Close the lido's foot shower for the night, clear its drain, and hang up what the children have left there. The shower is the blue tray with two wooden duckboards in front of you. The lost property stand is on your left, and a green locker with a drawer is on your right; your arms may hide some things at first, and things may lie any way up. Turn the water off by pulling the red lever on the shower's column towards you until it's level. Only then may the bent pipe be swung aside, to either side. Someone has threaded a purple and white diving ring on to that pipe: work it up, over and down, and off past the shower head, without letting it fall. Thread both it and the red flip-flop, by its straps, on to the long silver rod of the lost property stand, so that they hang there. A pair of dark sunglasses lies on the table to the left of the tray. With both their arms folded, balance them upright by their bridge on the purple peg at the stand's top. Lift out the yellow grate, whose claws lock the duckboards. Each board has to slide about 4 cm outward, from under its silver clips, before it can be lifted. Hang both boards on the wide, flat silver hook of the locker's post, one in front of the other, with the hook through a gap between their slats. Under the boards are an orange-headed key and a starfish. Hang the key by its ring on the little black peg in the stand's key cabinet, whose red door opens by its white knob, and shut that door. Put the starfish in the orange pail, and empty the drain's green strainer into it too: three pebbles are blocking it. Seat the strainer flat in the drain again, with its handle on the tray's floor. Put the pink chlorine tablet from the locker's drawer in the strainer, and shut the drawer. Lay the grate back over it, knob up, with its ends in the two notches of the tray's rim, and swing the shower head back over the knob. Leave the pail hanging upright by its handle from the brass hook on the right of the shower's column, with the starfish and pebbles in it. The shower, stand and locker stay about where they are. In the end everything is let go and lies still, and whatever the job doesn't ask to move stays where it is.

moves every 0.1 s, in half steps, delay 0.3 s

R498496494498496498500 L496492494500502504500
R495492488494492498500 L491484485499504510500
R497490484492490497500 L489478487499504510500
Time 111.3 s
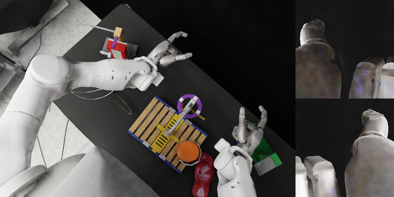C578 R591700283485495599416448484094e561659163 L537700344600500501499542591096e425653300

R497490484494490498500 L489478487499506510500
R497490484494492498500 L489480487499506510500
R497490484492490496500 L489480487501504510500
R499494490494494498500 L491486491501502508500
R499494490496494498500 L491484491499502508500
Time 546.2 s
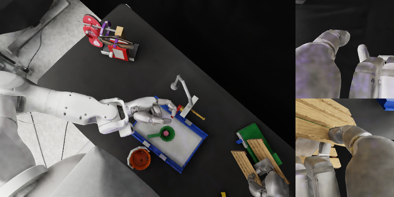C578 R596710228489597523409500458003e558641126 L518683275584483448553550569022e390660289

R510500505
R508500504
R508500506
R508500504
R508500504
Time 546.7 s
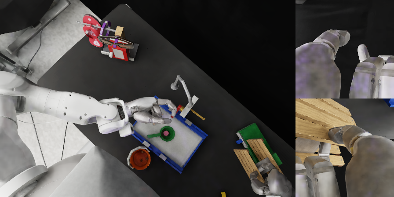C578 R599710229489597523409500459003e559642128 L518683275584483448553550569022e390660289

R506500504
R504502504
R506502502
R506502502
R506502502
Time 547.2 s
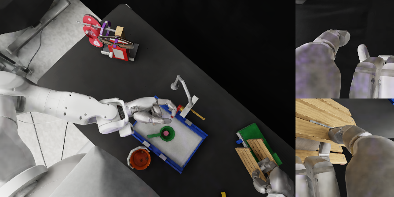C578 R600710231490597523409500459003e559643130 L518683275584483448553550569022e390660289

R506502504
R508504504
R506504504
R504502502
hold
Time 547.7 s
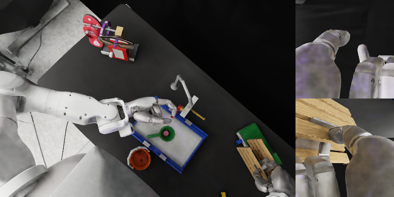C578 R602711231490597523409500459003e560644131 L518683275584483448553550569022e390660289

hold
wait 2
R500498498500500500517
R502496496500500500517
R502498496500500500508
hold
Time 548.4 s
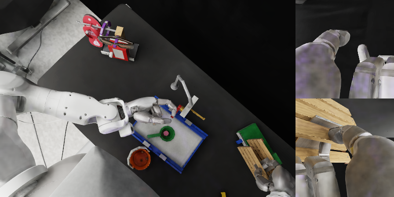C578 R603711232490597523409500459005e560644131 L518683275584483448553550569022e390660289

R500488496
R502476494
R504472492
R502482494
R504482494
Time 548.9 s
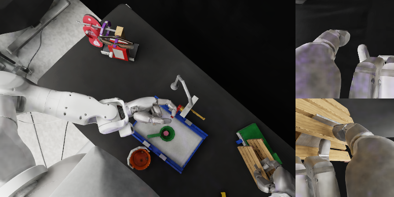C578 R603708231489597523409500458014e560643130 L518683275584483448553550569022e390660289

R504476494
R504474494
R502482496
R502494498
hold
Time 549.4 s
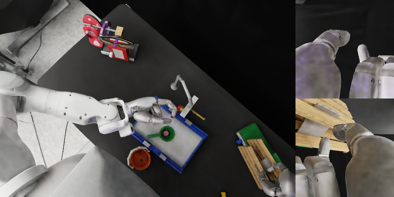C578 R604702229489597523409500458014e559641128 L518683275584483448553550569022e390660289

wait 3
L496510504506502500500
L490520505512502503500
L490524507516502505500
L490524507516504503500
L492520505512502503500
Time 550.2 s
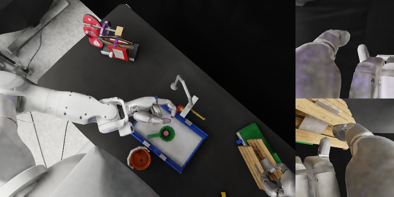C578 R604701229490597523409500458014e559640128 L517686275583486447553548570022e390660289

L492520505512502503506
L490524507516502503506
L490524507516502503500
L490524507516502505500
L492518505512502503500
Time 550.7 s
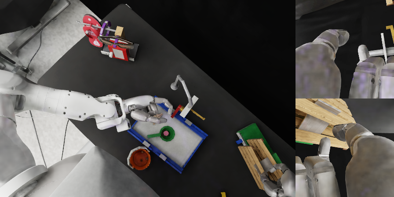C578 R604701229490597523409500459014e559640128 L515692277582496443554539575026e389658290

L492520507512502503515
L490524507516504503515
L490524507516504503507
L490524505514502503500
L492520505512502503500
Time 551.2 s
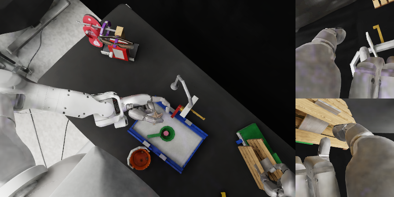C578 R604701229490597523409500459014e559640128 L512698279581507441554530578040e389658290

L492520505514502503515
L490522507516502503515
L490522507516502505507
L490522507514502505500
L492520507512502503500
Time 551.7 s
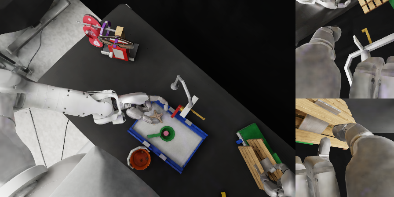C578 R604701229490597523409500459014e559640128 L510704280579517441555521581053e389657290

L492520505514502503506
L490522505514502503506
L490524507514504503500
L490524507516504503500
L492520505514502503500
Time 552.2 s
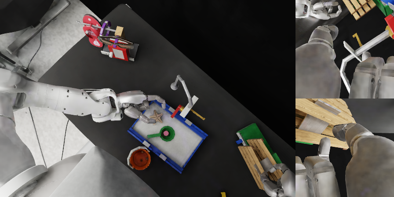C578 R604701229490597523409500459014e559640128 L507710282577528443556513582059e389657290

L494520506512502503500
L492522505514502503500
L490524505516502503500
L490524507516502503500
L492520505512502503500
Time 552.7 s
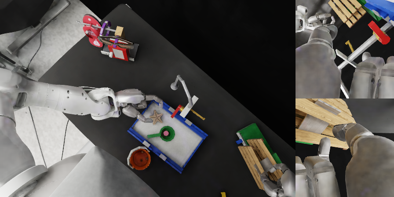C578 R604701229490597523409500459014e559640128 L504716283574538445559503581059e389657291

L494520506512502503500
L492520505514502503500
L492518505512502503500
L494518506510502503500
L494516504510502503500
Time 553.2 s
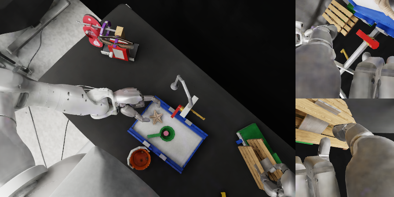C578 R604701229490597523409500459014e559640128 L502722285572547449560494580059e390657291

L494514504510502503500
L496510504506500502500
L496508502506500500500
L496510502508502501500
L496510504506502502500
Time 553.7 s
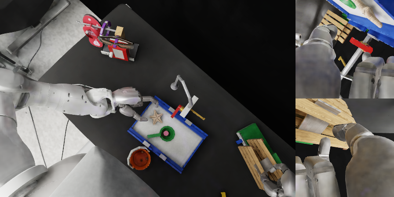C578 R604701229490597523409500459014e559640128 L500726286570553452562489578059e390658291

L498508504504500502500
L498508502504500500500
L496508502506500500500
L496508500
L498506502504502502500
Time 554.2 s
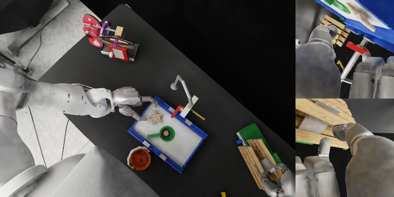C578 R604701229490597523409500459014e559640128 L499729287569556455562486577059e391658291

L498506500
L496506502504500500500
L496508502506500500500
L498508502
L498506502504502500500
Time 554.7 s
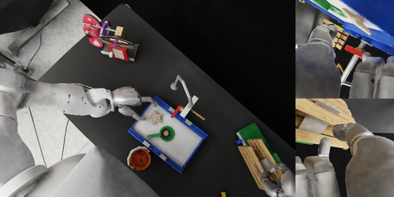C578 R604701229490597523409500459014e559640128 L499730287568559456563483575059e391658291

L496506502
L496506500504500500500
L498504500
hold
hold
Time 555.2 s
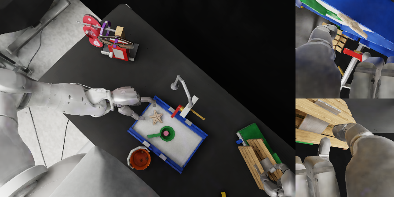C578 R604701229490597523409500459014e559640128 L498732288567561458564480574059e391659290

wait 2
L506504498
L512508497500502500500
L514508495
L512506497
L510508499
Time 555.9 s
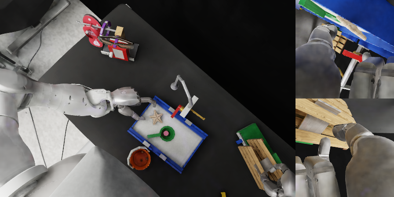C578 R604701229490597523409500459014e559640128 L499734288567561458564480574059e392660290

L508508499500502502500
L506504496
L506502498
L506504498
L506504498
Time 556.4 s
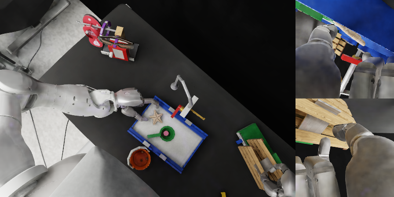C578 R604701229490597523409500459014e559640128 L501735287566562457565481573059e395662290

L506504498
L506506498
L504506496
L504504496
L504502500
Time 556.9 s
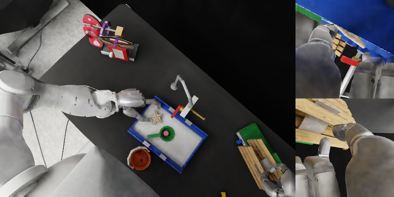C578 R604701229490597523409500459014e559640128 L503736286566562457565481573059e396663290

L504504498
L504504496
L504504496
L504506498
L504506498
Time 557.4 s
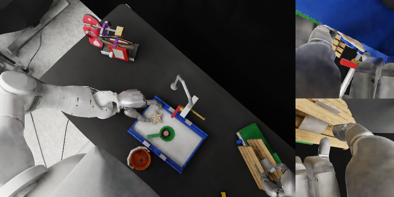C578 R604701229490597523409500459014e559640128 L504737286566562457565481573059e397664290

L502502498498502500495
L500500498498502500495
L500500500500500500492
L500500500500500500492
L500500500500500500492
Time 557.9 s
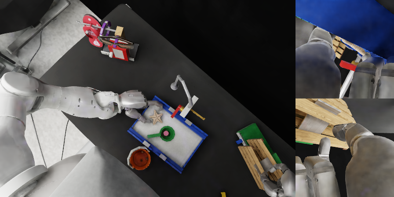C578 R604701229490597523409500459014e559640128 L505738285566561456566481573058e398664289

L500500502500500500492
L500502502500500500492
L500502500500500500495
L500500500500498500495
L500500502500498500506
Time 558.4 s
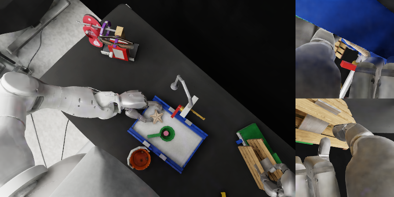C578 R604701229490597523409500459014e559640128 L505738285566561456566481572046e398664289

hold
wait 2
L500488500
L500476498
L500472500502502500500
L500472500
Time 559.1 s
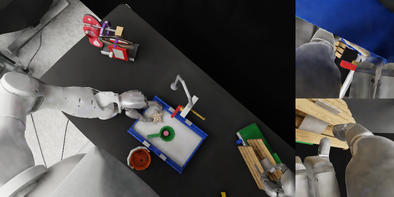C578 R604701229490597523409500459014e559640128 L505737285566561456566481573046e398664290

L500482500
L498484494504506502500
L499478486508510503500
L499476486508510503500
L499484490504508502500
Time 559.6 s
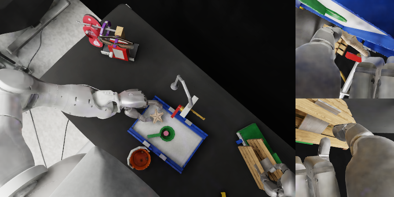C578 R604701229490597523409500459014e559640128 L505731284564563456568481571046e395660291

L499488488508510501500
L499486478512516503500
L499484478512516505500
L499488484508512503500
L499488482508514503500
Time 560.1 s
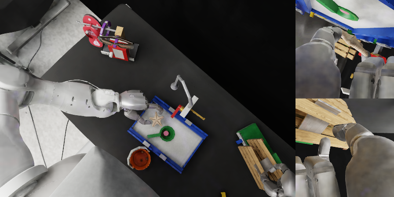C578 R604701229490597523409500459014e559640128 L504727279557568454576477561046e394657293

L498486476512518503500
L498486476514516503500
L499490482510512503500
L499490482510514503500
L498488476512518505500
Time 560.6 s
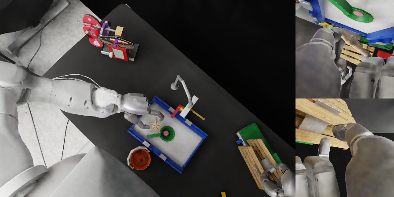C578 R604701229490597523409500459014e559640128 L504724274548575454584475547046e394654294

L500486476512518505500
L499490484508512503500
L499490482510512505500
L498488476514518507500
L500486476514520505500
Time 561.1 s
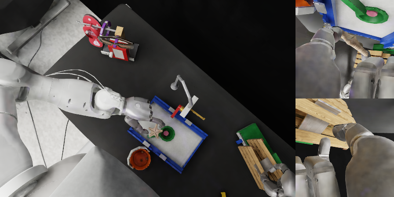C578 R604701229490597523409500459014e559640128 L503721268539580455591474533046e394652296

L499490484508512503500
L499492482508512503500
L496492476512516505500
L496488474512518505500
L497492482508512504500
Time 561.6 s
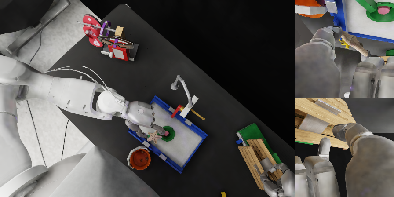C578 R604701229490597523409500459014e559640128 L503719263529587460596476517046e395650297

L497492482508512504500
L494492476512516505500
L494490474512518505500
L495492480510514505500
L495494480510514505500
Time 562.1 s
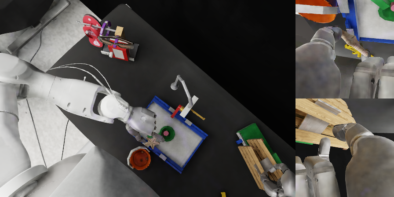C578 R604701229490597523409500459014e559640128 L501717257519592465598481502046e398649298

L494494476512516505500
L492494473512516505500
L493494480508514504500e519488509
L495496482508514504500e525486512
L497494482512516505500
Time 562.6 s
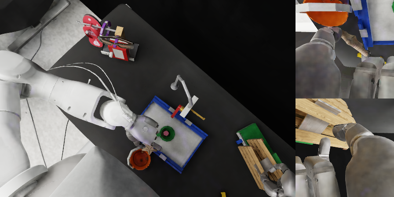C578 R604701229490597523409500459014e559640128 L499716251509596473598487486046e401648300

L495496480512516507500
L495498482508514504500
L495498486508514504500
L495500486510514507500
L497500486510514505500e533482510
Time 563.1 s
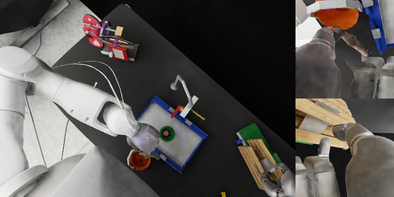C578 R604701229490597523409500459014e559640128 L498715246501598481596494472046e407646302

L499498488508514503500e533478510
L501496492506510502500
L499500492506510504500
L497500492508512504500
L497500492508510503500
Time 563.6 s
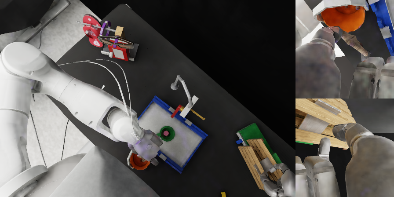C578 R604701229490597523409500459014e559640128 L497715243495599489592501461046e414643303

L499500490506510502500e532476506
L499502490506512504500e538472506
L502498494506510502500
L499500492506508502500
L497500492508510503500
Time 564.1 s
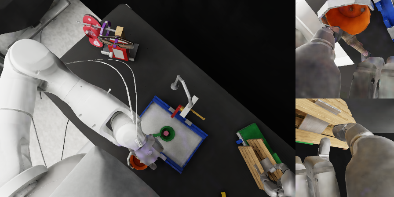C578 R604701229490597523409500459014e559640128 L496716241490599497588507452046e420640304

L497500492508512504500e534476502
L499502492506510504500e538472502
L503498492506510502500
L499500492506510502500
L498500496504506502500
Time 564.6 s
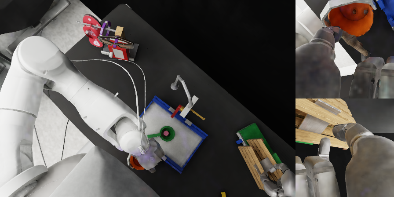C578 R604701229490597523409500459014e559640128 L495716239487599504583514446046e427637305

Le510490501
Le506490500
hold
hold
hold
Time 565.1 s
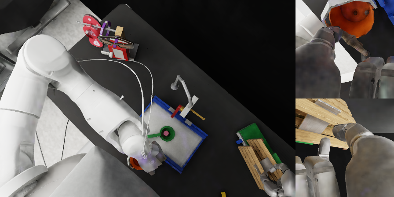C578 R604701229490597523409500459014e559640128 L495716238485599508580517443046e431634304

hold
L498510500502500500500
L498518500506500500500
L498518500
L498516500504500500500e518488497
L498514500506500498500e522482497
L502510502
